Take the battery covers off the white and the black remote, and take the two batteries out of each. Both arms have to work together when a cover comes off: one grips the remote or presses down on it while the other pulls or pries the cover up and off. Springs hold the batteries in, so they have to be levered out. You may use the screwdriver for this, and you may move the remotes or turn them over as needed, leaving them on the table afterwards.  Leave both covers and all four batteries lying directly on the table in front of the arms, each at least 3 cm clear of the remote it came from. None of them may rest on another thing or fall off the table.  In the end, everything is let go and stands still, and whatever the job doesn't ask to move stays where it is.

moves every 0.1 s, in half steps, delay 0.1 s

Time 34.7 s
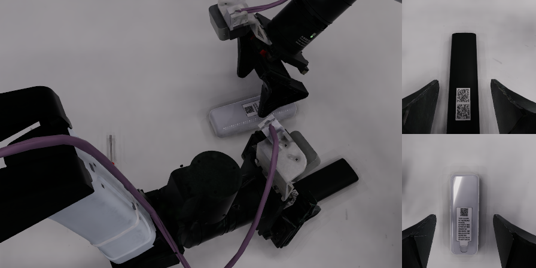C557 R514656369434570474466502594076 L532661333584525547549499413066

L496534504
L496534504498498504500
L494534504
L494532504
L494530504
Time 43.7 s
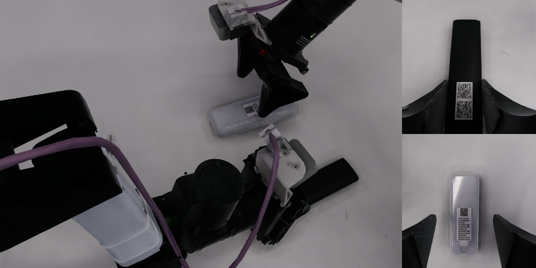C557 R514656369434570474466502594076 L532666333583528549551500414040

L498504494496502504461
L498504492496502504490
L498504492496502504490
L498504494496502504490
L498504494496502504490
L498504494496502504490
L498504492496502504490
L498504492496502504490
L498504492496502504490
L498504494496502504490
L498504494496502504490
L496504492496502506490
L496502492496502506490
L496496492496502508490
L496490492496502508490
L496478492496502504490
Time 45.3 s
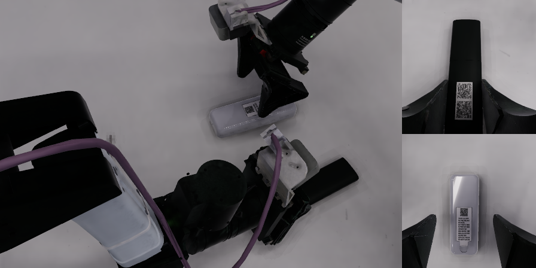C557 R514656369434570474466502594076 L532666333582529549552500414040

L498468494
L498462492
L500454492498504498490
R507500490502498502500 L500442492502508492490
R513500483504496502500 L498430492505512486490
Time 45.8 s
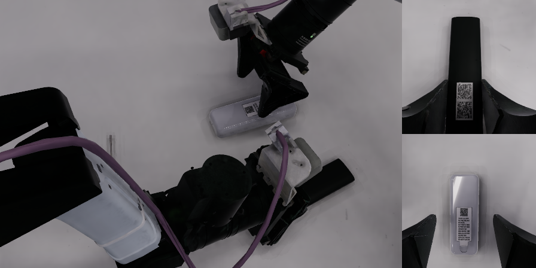C557 R514656369434570474466503594076 L530666333580536548552501414040

R530498460504492504494 L478428497507516478490
R543492444506488506494 L458428498511522473490
R534488458506490508487 L466426504512518471490
R534488454506490508491 L473436511513514473490
R537492446504488508494 L483446509513512475490
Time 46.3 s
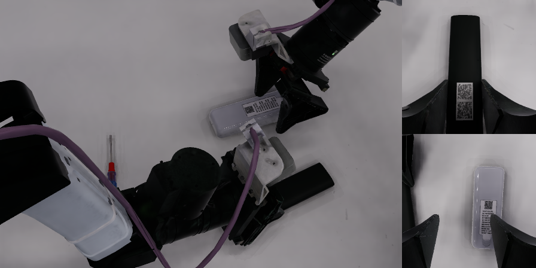C557 R521655361434570472462501593062 L521667332582536543547499412040

R540500434500488508500 L482454507513510477490
R544496434500490508500 L485464509511506479490
R539494440500490508500 L493472510509504484490
R535496442498492508500 L500480506509504486490
R529498447498492506500 L500484506507502488490
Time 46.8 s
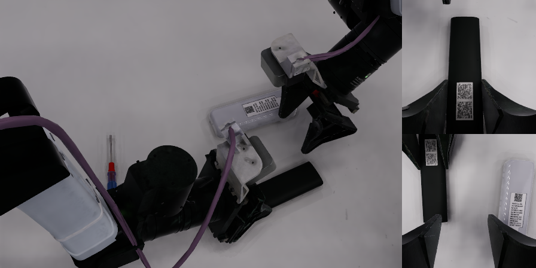C557 R529655350434568469458500591061 L518667333585533542545499411040

R518500463498494506500 L500484506507502490490
R514504469496494504500 L496488504504502492490
R511506473496496504500 L496492504502502494490
R514510471494498504500 L496494504
R514508471494498504500 L494496502
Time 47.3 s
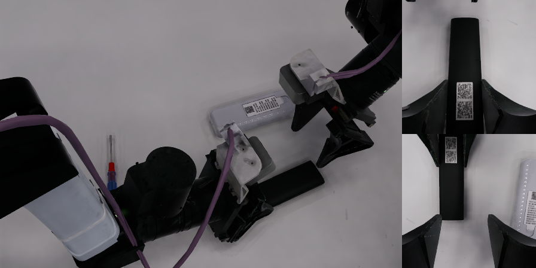C557 R533656345434568468456499590061 L519667333585531542545499411040

R511506475 L494498502502502498490
R507504478 L494500502
R505508478494500502500 L492502502
R503512482494502502500 L492504502
R503510484494502502500 L492504502
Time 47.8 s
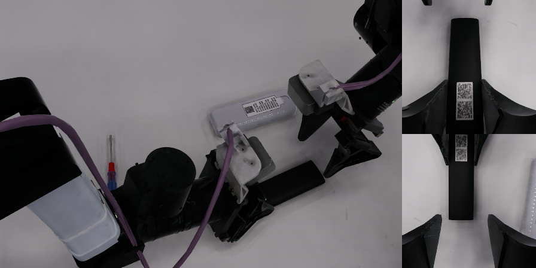C557 R535658343434567467455500589061 L519667333585530542545499411040

R501508490 L492504502
R498502496 L492504502
R498502496 L492504502
R498502496 L492504502
R498502496 L492504502
R498502496 L492504502
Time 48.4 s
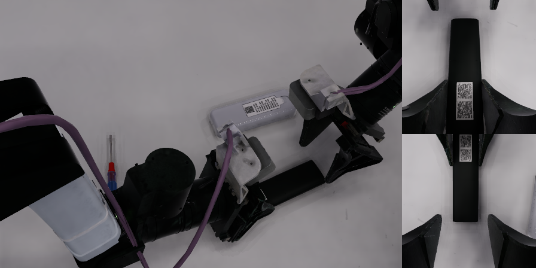C557 R535658342434567466456501590061 L519667333586530542545499410040

L492504502
L492504502
L492504502
L492504502
R500506504 L492504500
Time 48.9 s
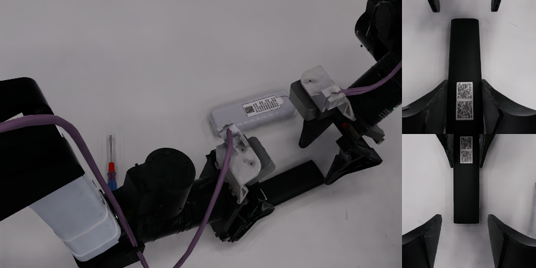C557 R535659341433566466456501590061 L519667333586530542545499410040

R500514508502500500500 L492504502
R499524510 L492504502
R500532508 L492504502
R500530506 L492504502
R500532502 L492504502
R500532502 L492504502
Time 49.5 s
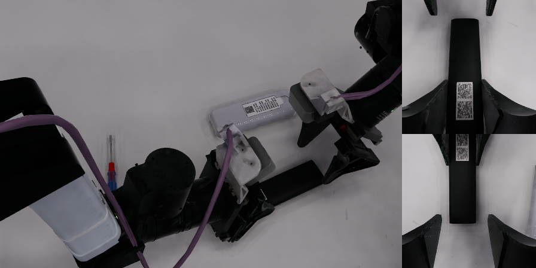C557 R535661343432566468456499590061 L519667333586530542545499410040

R500532498 L492504502
R500532498 L492504502
R502530496 L492504500
R500526496494500498500 L492504502
R502524496494500498500 L492504502
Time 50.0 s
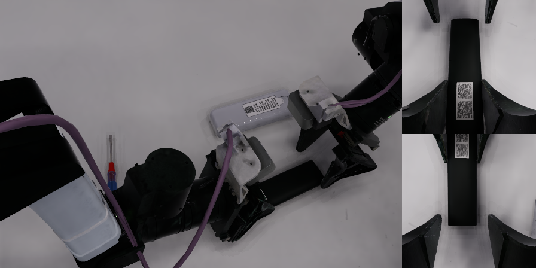C557 R535664342432566468456499590061 L519667333586530542545499410040

R502520496494500498500 L492504502
R502518496494500498500 L492504502
R502516496494500498494 L492504502
R500516496494500498494 L492504502
R502516496494500498487 L492504502
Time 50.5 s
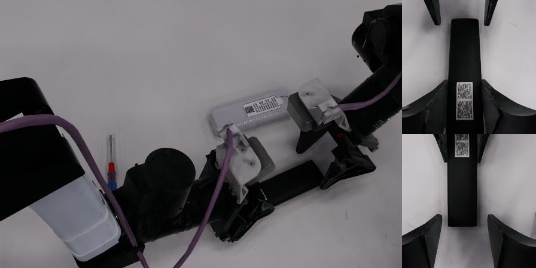C557 R535665343432566468456498590056 L519667333586530542545499410040

R502516496494500498487 L492504502
R502512496494500498487 L492504502
R500508498496500498487 L492504502
R500502498498500500487 L490504501
R500500500500500500487 L492504502
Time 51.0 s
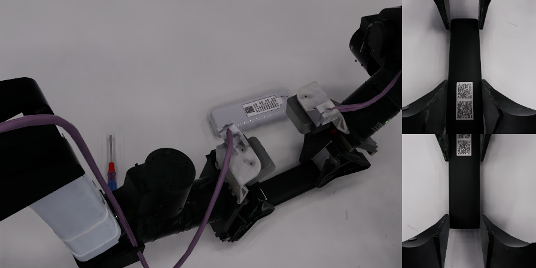C557 R535667342433566466456501590038 L519667333586530542545499410040

R500500500500500500487 L492504502
R500500500500500500494 L492504502
R500500500500500500494 L492504500
R500500500500500500494 L492504500
R500500500500500500504 L492504500
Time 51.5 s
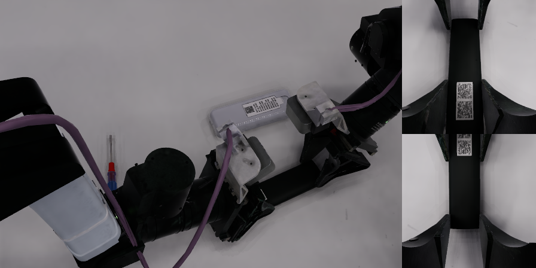C557 R535666342433566466456502590038 L519667333586529542544499410040

L492504500
L492504500
L492504500
L492504502
L492504500
L492504500
R500494498 L492504500
R502488494496500498500 L492504500
R502476492 L492504500
R502464492 L492504500
R502450492 L492504500
R502434494 L492504500
R500430498500500500500 L490504501
R498430504 L490504501
R498444502504500502504 L492504500
R498460502504500500504 L494504500
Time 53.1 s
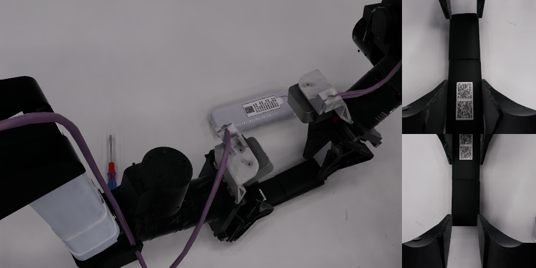C557 R535660342433566465456503590032 L519666333586529541543499410040

R500472500502500500504 L496504500
R500474502504500500504 L496504500
R500500500500500500504 L496504498
R500500500500500500504 L496504500
R500500500500500500504 L496504500
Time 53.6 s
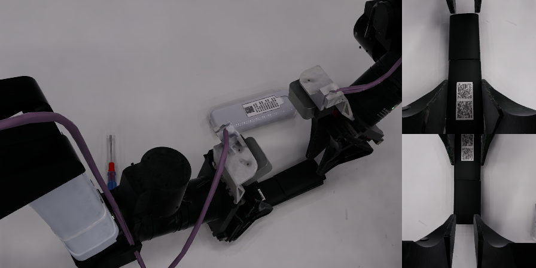C557 R535660341433566465456504590022 L519666333586529541543499410040

R500500500500500500504 L498504500
R500500500500500500504
R500500500500500500504 L498504500
R500500500500500500504 L498504500
R500500500500500500504 L498504500
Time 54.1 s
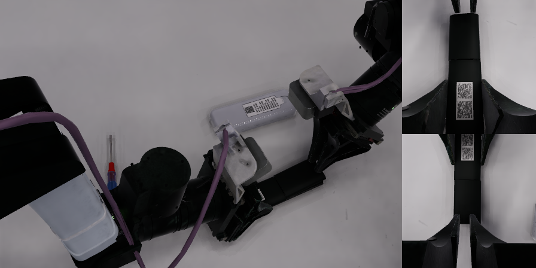C557 R535660341433566465456504590013 L519666333586529541543499410040

R500500500500500500504 L498504500
R500500500500500500504
R500500500500500500504
R500500500500500500504
R500500500500500500504
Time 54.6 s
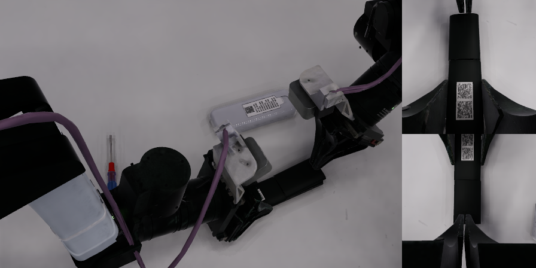C557 R535660341433566465456504590003 L519666333586529541543499410040

R500500500500500500504
R500500500500500500504
hold
R500500500502500500540
R498500502502500500540
R498500502504502500540
